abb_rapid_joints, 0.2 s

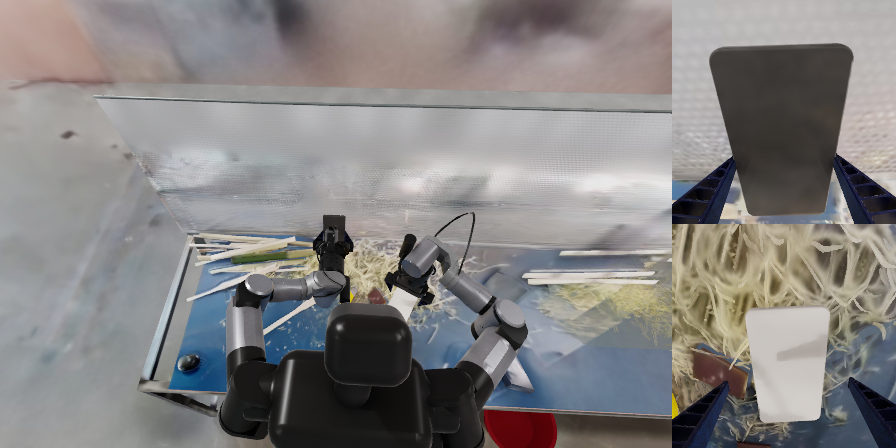R joints -62 -53 45 -97 -75 96 -11, 384 -190 76, 3 2 -100, -46 -89 -3, 103. L joints -77 33 -91 -82 -7 68 -23, 616 70 108, 97 0 -25, 0 -100 -1, 83. Camera -113 17 1261, 55 4 -83, 5 -100 -1
T_ROB_R: MoveAbsJ [-62.2,-53.0,45.1,-97.0,-75.0,95.8,-11.1], vmax, fine, tool0;
T_ROB_R: g_MoveTo 103.4;
T_ROB_L: MoveAbsJ [-76.6,33.3,-91.2,-82.3,-7.2,68.1,-23.3], vmax, fine, tool0;
T_ROB_L: g_MoveTo 83.0;

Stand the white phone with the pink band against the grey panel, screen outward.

T_ROB_R: MoveAbsJ [-63.2,-53.9,46.7,-97.0,-75.6,94.8,-10.8], vmax, fine, tool0;
T_ROB_L: MoveAbsJ [-75.3,32.2,-90.6,-79.6,-8.4,67.2,-23.8], vmax, fine, tool0;
T_ROB_L: g_MoveTo 42.3;
